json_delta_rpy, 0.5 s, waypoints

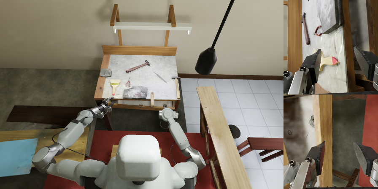R 587 -193 -54, 50 -2 -86, -86 3 -50, 47. L 625 249 59, 77 -46 -44, -50 -2 -87, 50. Camera -132 -18 1259, 57 2 -82, 3 -100 0

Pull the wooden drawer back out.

{"done": true}
